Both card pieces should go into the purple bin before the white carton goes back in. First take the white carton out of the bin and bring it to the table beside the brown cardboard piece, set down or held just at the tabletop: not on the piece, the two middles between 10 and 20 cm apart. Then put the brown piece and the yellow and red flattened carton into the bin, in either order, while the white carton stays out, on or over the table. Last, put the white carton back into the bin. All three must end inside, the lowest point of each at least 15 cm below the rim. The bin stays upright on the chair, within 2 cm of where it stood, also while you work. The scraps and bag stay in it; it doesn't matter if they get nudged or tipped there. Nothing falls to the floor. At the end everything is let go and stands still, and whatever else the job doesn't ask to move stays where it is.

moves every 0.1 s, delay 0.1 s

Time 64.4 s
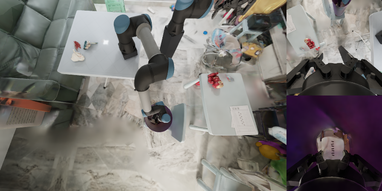C577 R535765248484599502541505591064 L606592383499600498405500533085

hold
hold
hold
R500499499500500500521
R500499499500500500521
R500499499500500500521
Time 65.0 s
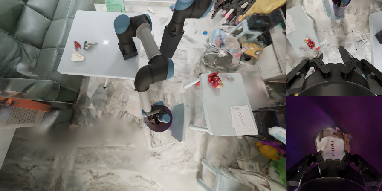C577 R536765248484599502541505591078 L606592383499600498405500533085

R500500500500500500513
hold
hold
hold
hold
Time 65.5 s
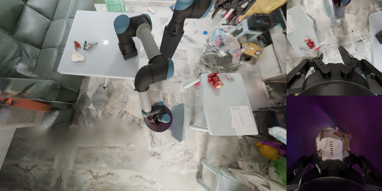C577 R536765248484599502541505591085 L606592383499600498405500533085

hold
hold
hold
R501490498
R501464494
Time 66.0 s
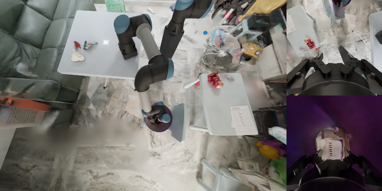C577 R536763248484599502541505591085 L606592383499600498405500533085

R502429491
R502397492
R500380498
R497375506
R495386513
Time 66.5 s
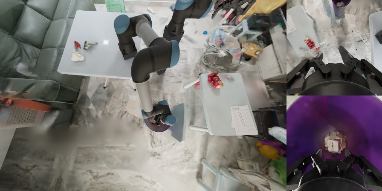C577 R536718248484599502541504591085 L606592383499600498405500533085

R494407517
R495440513
R497471507
R498492501
R499498500
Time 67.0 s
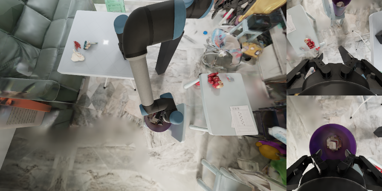C577 R534698252484599502541505591085 L606592383499600498405500533085

R499498499
hold
hold
hold
hold
